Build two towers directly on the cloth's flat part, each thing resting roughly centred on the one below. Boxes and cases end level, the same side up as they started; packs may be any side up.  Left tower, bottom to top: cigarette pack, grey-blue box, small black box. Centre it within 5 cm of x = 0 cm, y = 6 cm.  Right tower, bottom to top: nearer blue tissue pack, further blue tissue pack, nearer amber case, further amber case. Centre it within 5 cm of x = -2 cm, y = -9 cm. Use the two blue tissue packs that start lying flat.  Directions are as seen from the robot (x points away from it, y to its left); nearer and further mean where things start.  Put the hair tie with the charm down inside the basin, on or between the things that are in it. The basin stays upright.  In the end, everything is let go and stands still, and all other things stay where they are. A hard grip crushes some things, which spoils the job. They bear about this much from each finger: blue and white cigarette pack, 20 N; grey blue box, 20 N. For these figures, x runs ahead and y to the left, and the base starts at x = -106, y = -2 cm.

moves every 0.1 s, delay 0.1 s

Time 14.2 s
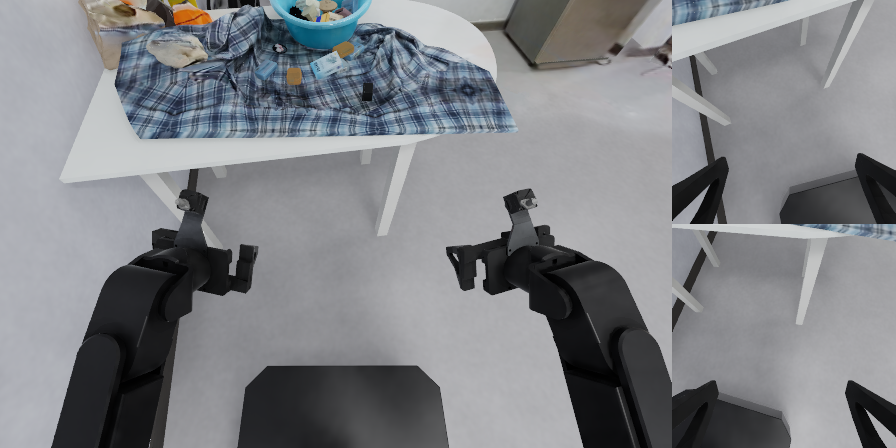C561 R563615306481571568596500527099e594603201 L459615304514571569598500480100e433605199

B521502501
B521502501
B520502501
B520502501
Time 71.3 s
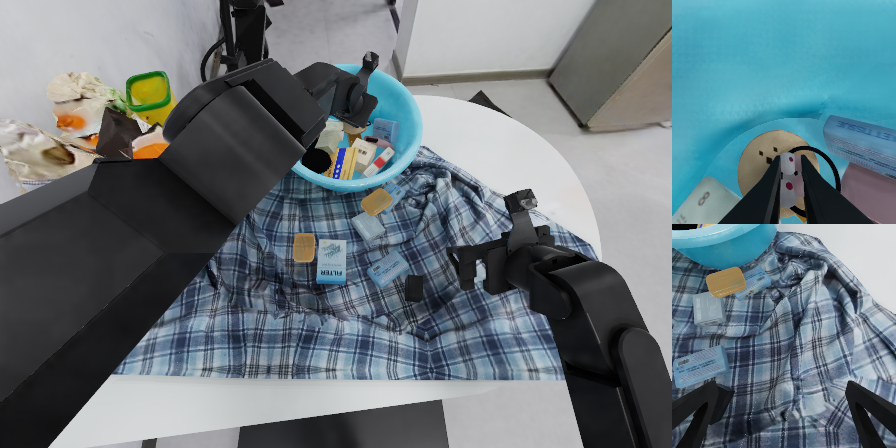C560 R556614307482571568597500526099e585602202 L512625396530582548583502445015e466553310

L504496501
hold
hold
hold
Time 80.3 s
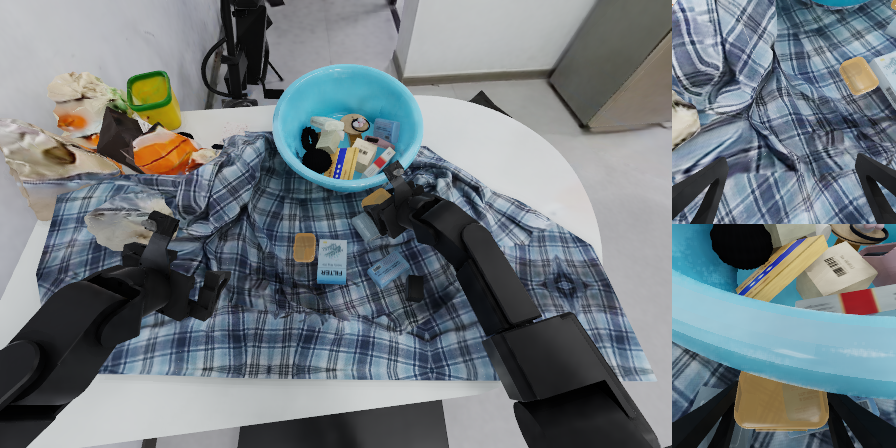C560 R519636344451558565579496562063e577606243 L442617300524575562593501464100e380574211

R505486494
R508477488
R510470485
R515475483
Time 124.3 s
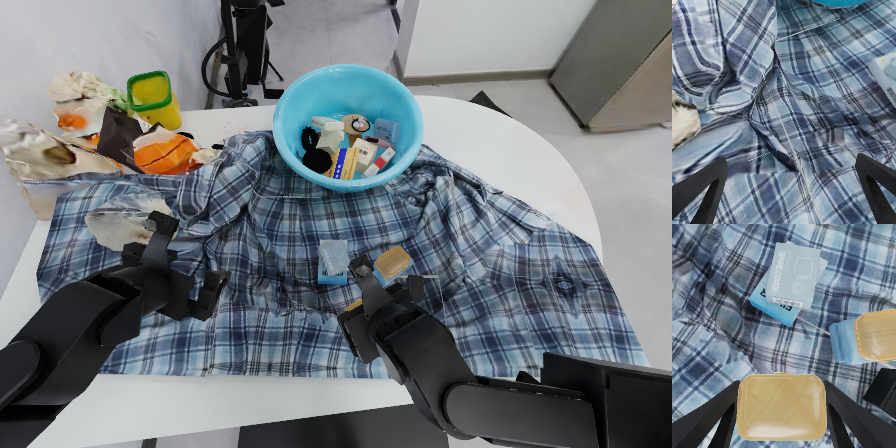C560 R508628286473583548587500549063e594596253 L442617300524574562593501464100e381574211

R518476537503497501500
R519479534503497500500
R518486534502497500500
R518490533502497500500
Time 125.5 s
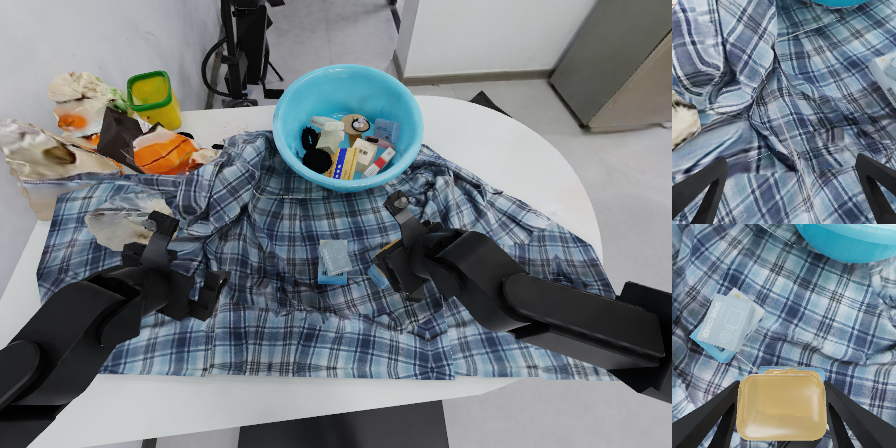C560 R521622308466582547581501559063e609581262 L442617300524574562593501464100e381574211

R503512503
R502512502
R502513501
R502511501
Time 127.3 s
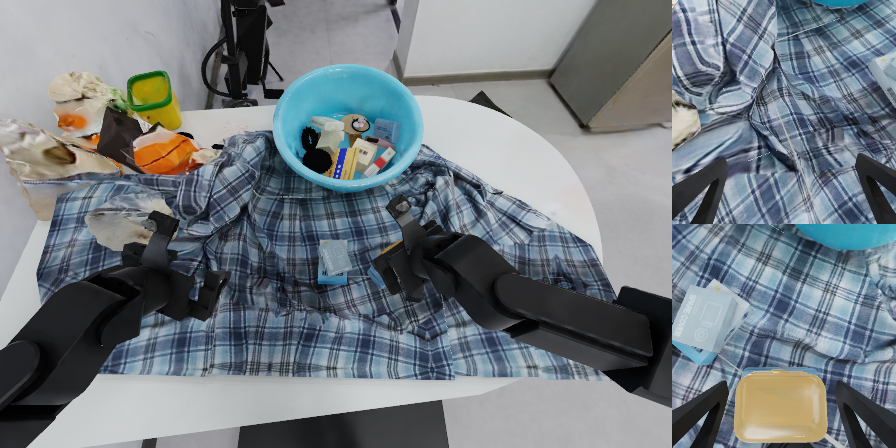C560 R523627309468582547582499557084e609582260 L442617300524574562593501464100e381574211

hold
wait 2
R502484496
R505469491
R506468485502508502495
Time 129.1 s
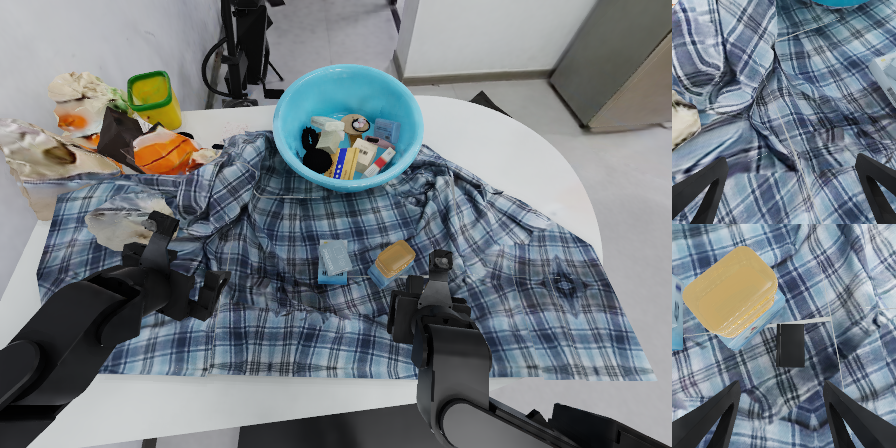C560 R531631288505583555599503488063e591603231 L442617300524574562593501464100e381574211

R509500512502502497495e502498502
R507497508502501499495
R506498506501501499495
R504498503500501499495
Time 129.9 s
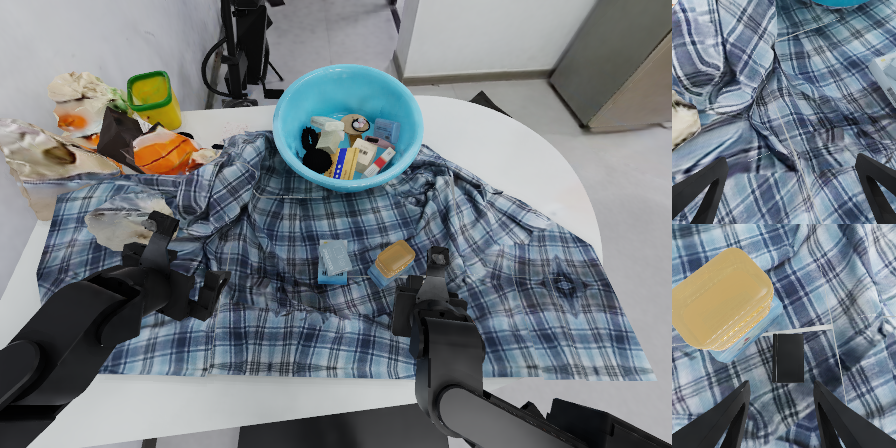C560 R533633291506582557599501487048e591603231 L442617300524574562593501464100e381574211

R502499500
R502499501
hold
hold
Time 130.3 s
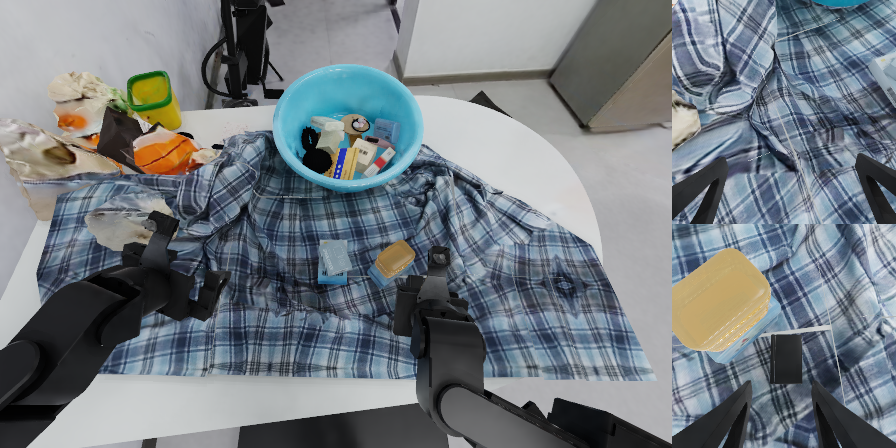C560 R533633291507582557599501487046e591602231 L442617300524574562593501464100e381574211

hold
hold
R501504506
R503510513500501499500
R505513516
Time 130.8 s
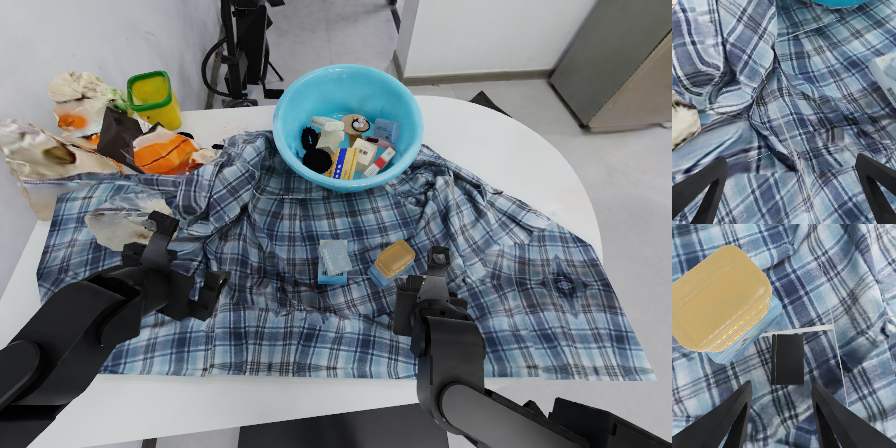C560 R533634291506582556599502487046e591602231 L442617300524574562593501464100e381574211

R504514515
R501512508e495502496
R501509505e495502495
R498507501
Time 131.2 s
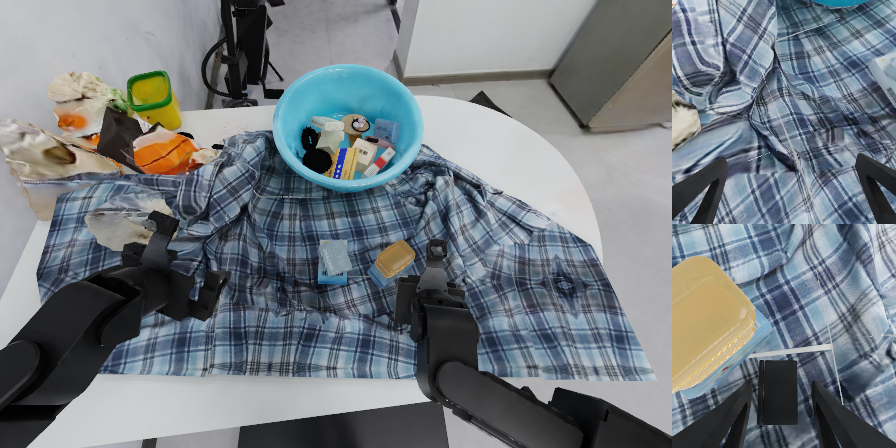C560 R536638297508581558599499487046e591602233 L442617300524574562593501464100e381574211

R496508496
R496506496498500501495
R497504497498500501495
R497503498499500500495
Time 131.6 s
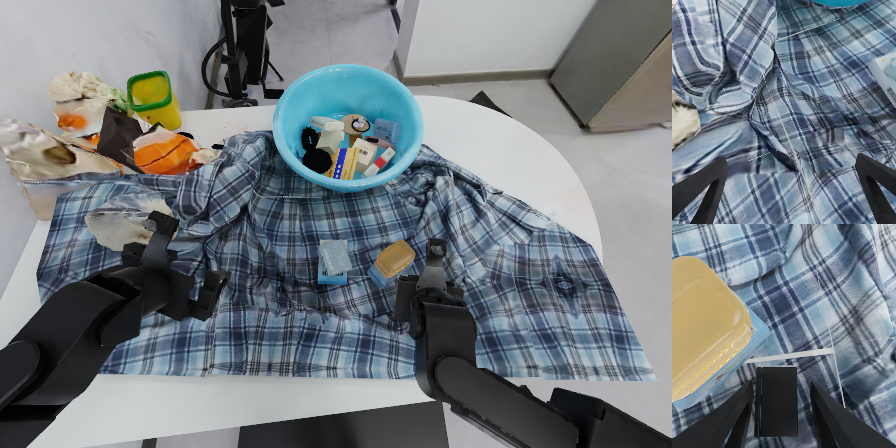C560 R536639297508581557599499487043e591602232 L442617300524574562593501464100e381574211

R497502498499500500495
R497502497499500500495
R496501498500500501495
R497502498500500500495
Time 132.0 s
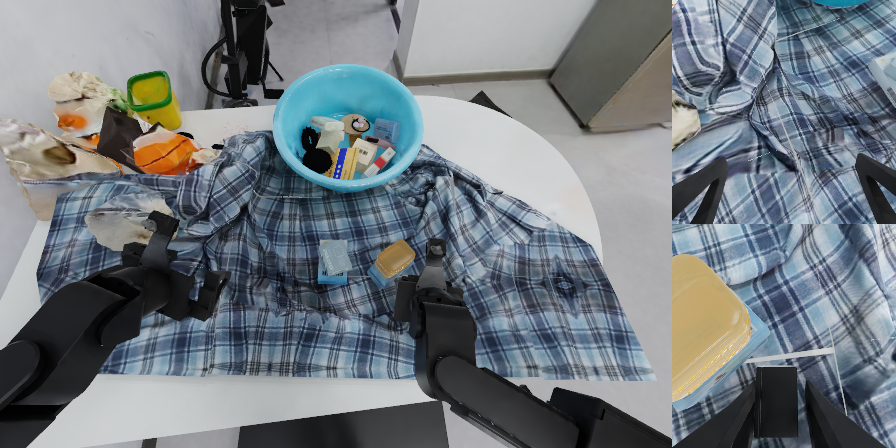C560 R535640297508581557599499487035e591603232 L442617300524574562593501464100e381574211

R498502497499500500495
R499501498499500500495
R499500499500500500495
R499499500500500500495
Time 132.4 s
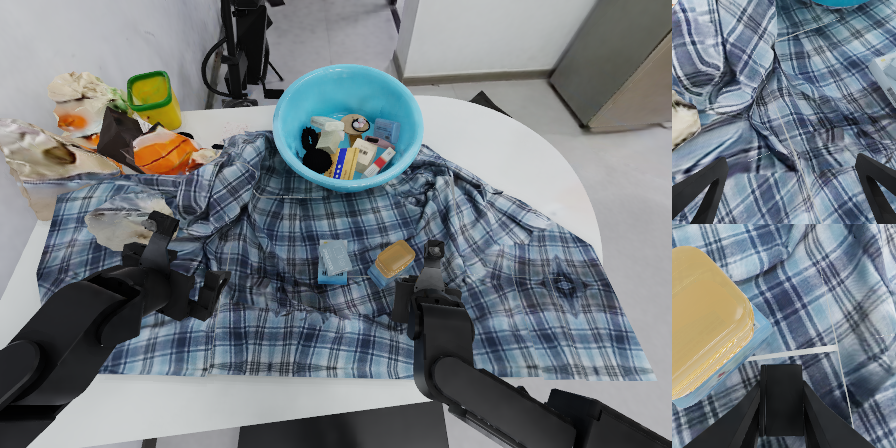C560 R535640297508582557599499486028e590603232 L442617300524574562593501464100e381574211

R499499499500500500495
R500499501500500500495
R500500500500500500495
R500499500500500500495
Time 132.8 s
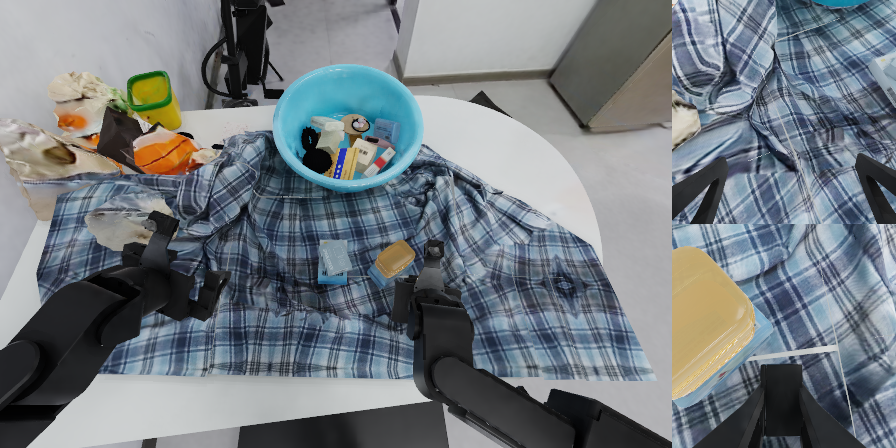C560 R535640297508582557599499486022e590603232 L442617300524574562593501464100e381574211

R500500500500500500495
R500499501500500500495
R500488497500500500508
R499476495
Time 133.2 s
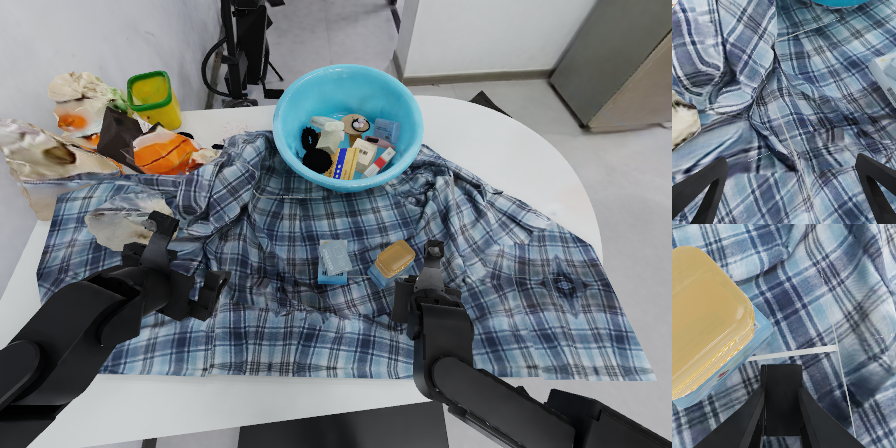C560 R535640297509582556599499486022e590603232 L442617300524574562593501464100e381574211

R496467493
R494462491502498503500
R497473497502499502500e500499496
R499485502502499502500e500500496
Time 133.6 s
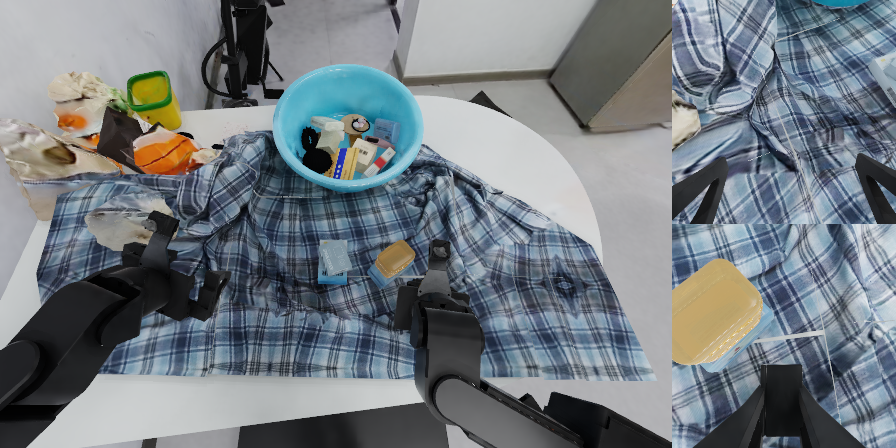C560 R534631292510583555599498486022e590603232 L442617300524574562593501464100e381574211

R502493503
R500494501
R499494501
R499494501
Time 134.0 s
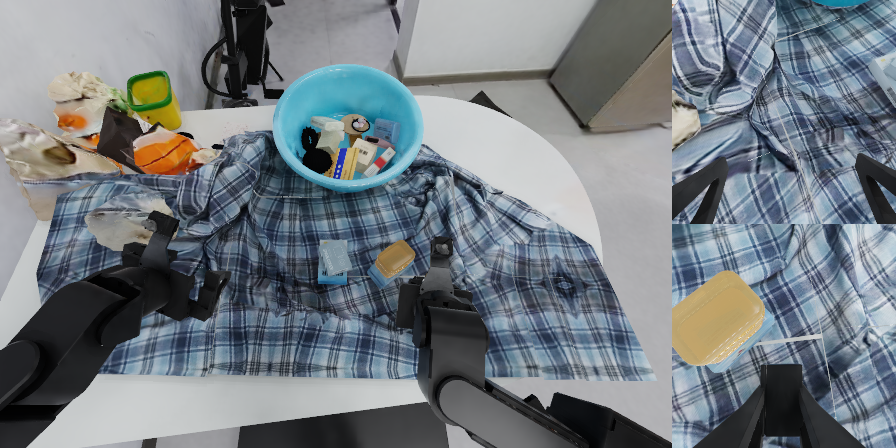C560 R534630293509582556599498486022e590603231 L442617300524574562593501464100e381574211

R500495501
R500497500
hold
hold
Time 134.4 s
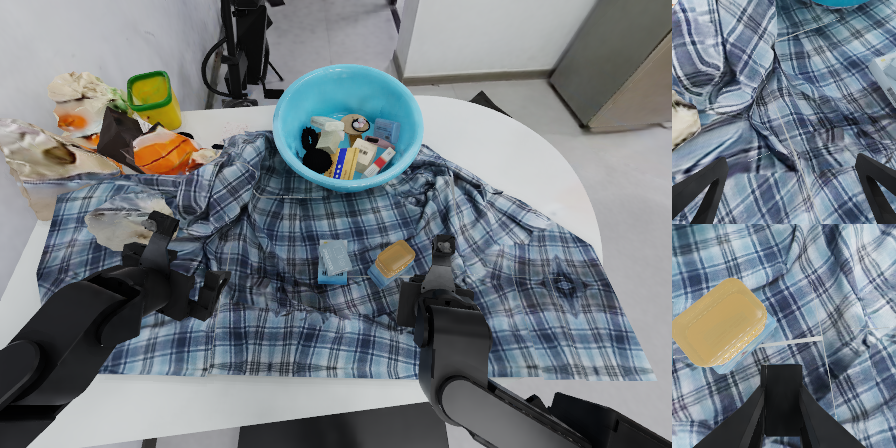C560 R534629293508582557599499486022e590603231 L442617300524574562593501464100e381574211

hold
R491499488500495500500
R482498476500490500500
R484499477500491500500
R477498482500489500500e493503488
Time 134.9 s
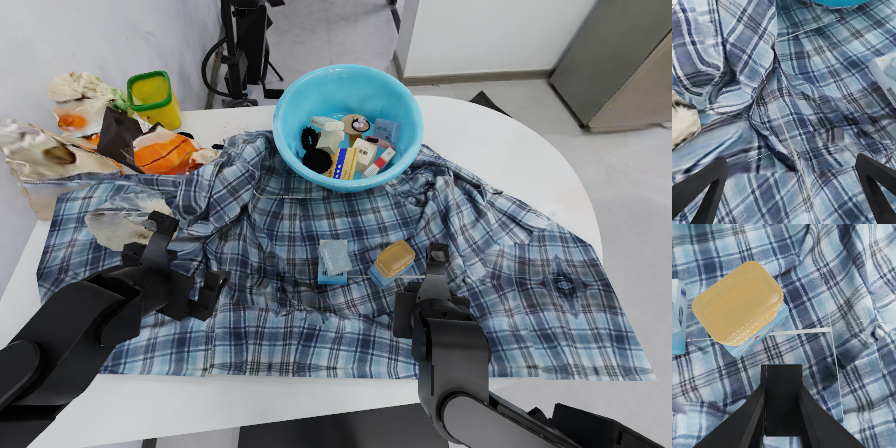C560 R530628288504582557600500493022e589603229 L442617300524574562593501464100e381574211

R470495488501486499500e489504493
R471496486500488501500
R467495497500487501500
R465494508500486500500
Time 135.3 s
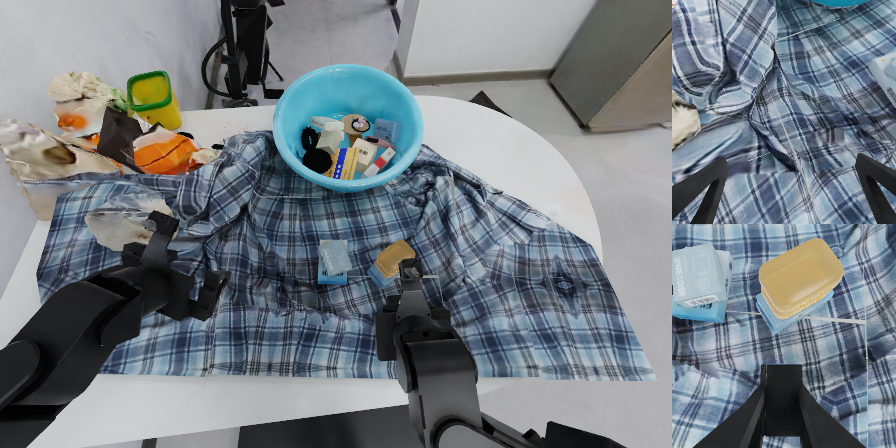C560 R521628284496582557600499510022e587604227 L442617300524574562593501464100e381574211

R463493515501486501500e482505522
R468494524502488500500e483503526
R474500526500489499500
R476500533502489498500
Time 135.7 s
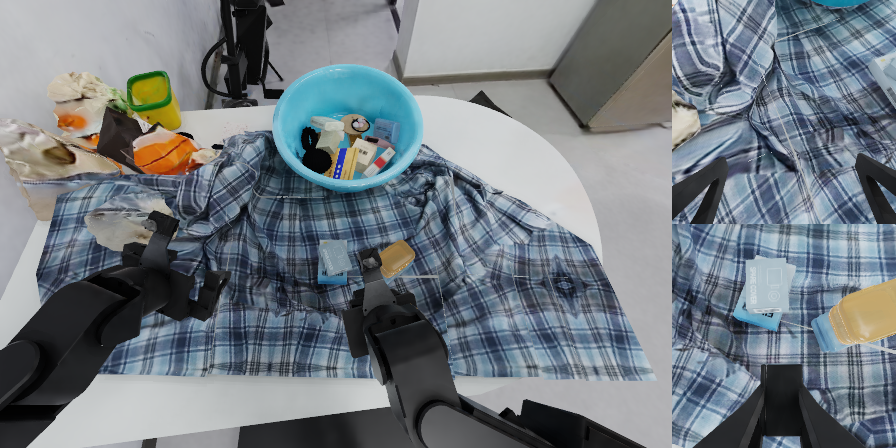C560 R507625287482583553596502529022e582606234 L442617300524574562593501464100e381574211

R486498527503494498500
R489501526501495498500
R489503530500493498500
R491499539502494497500
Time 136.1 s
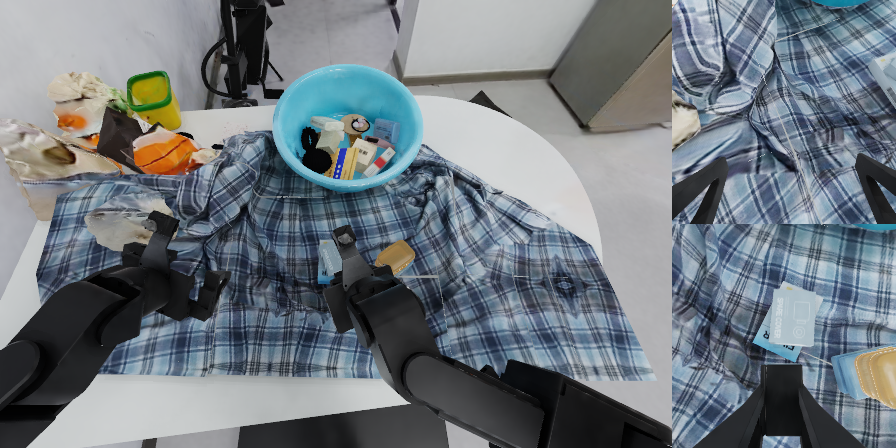C560 R500625296476583550591502541022e579605244 L442617300524574562593501464100e381574211

R494497536502497498500
R495506524501498498500e495496514
R497512518501498498500
R499514515
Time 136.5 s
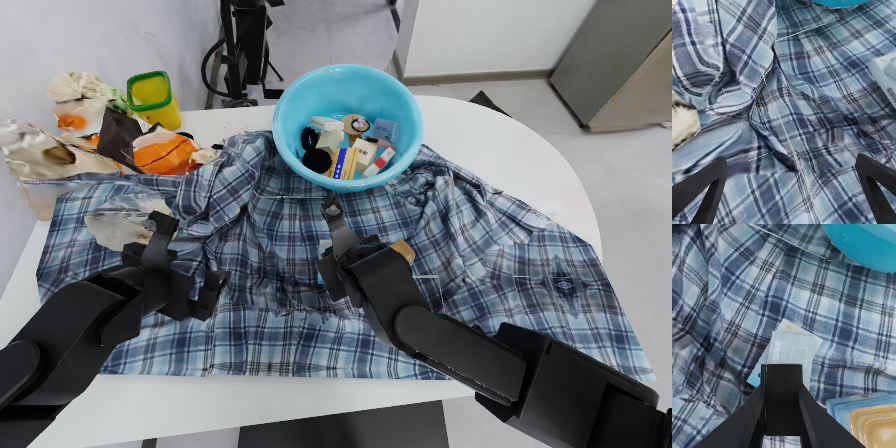C560 R497625306473582550588501547022e578603253 L442617300524574562593501464100e381574211

R501510515500499498500
R500507514
R501505513
R501508509
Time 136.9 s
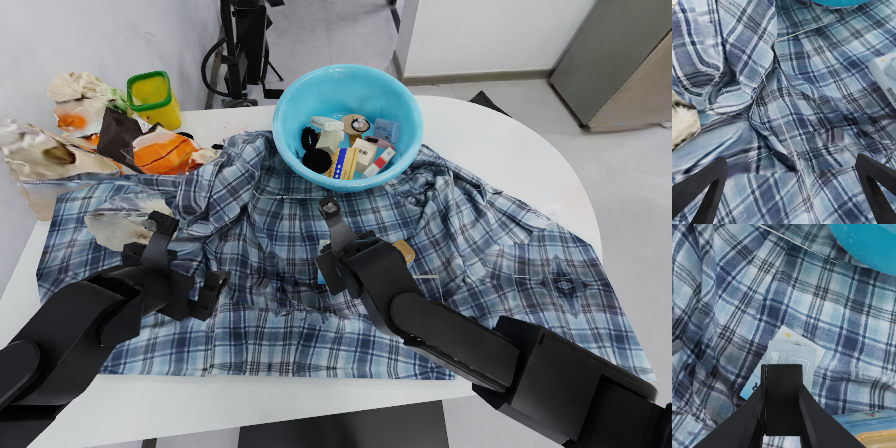C560 R496628309472582550587501548022e578603254 L442617300524574562593501464100e381574211

R500509506
R501510505
R501509503
R501506503
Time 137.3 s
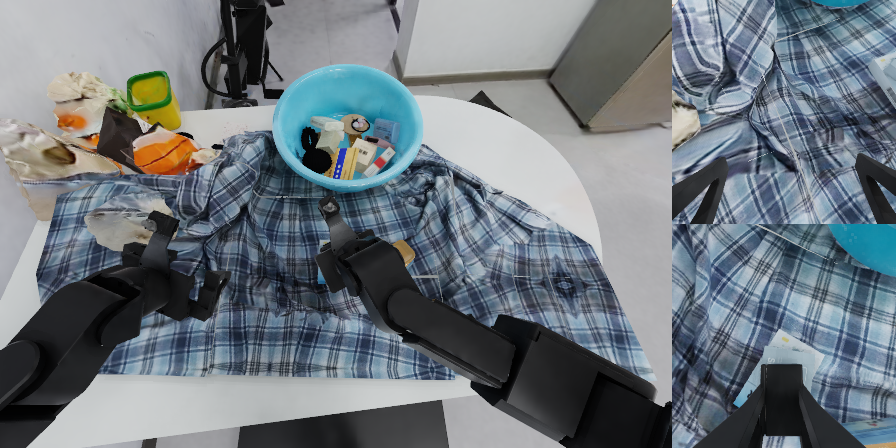C560 R496630310472582550588500548022e578602255 L442617300524574562593501464100e381574211

R501504503
R501503503
R501503503
R501503503
R500503502
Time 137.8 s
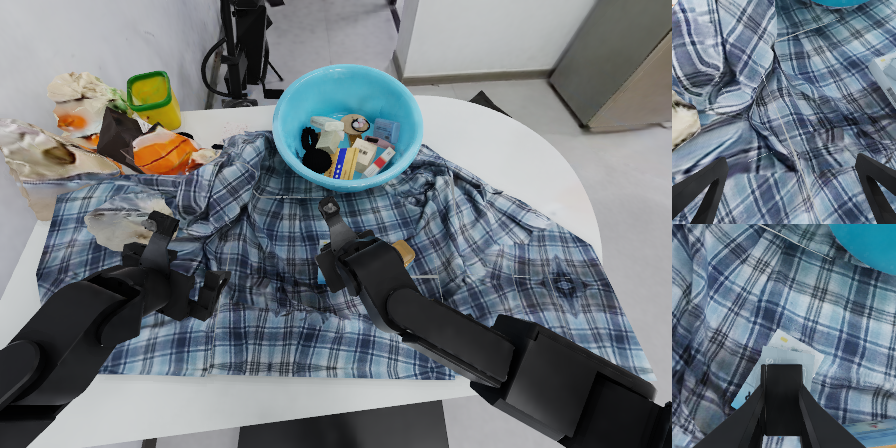C560 R496630311472582550588500548022e578603255 L442617300524574562593501464100e381574211

R501503501
R501502501
R501501501
hold
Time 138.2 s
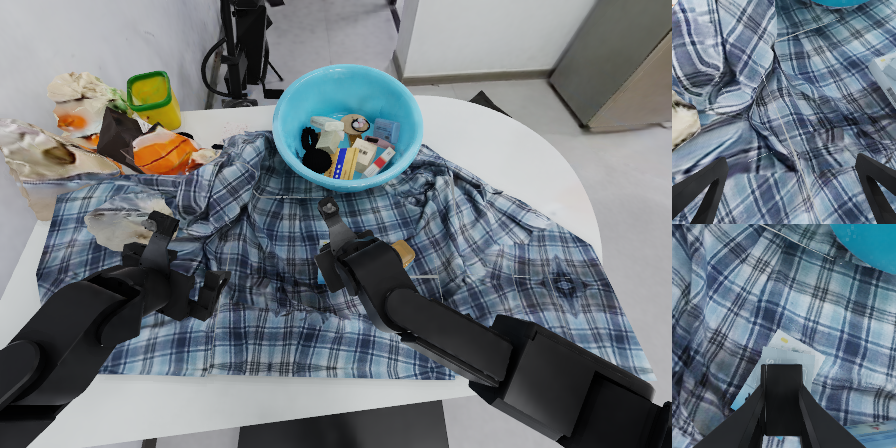C560 R496631311473582550588500548022e578603255 L442617300524574562593501464100e381574211

hold
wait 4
R500499500
R500499499500499500526
R501499500500499500526
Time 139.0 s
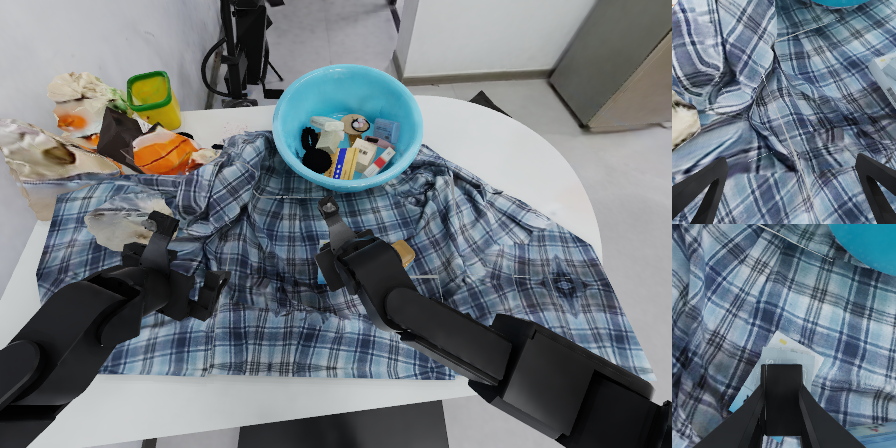C560 R496631311473582550588499548027e577603255 L442617300524574562593501464100e381574211

R500498499500500500517
R499496500
R499496500
R500496501
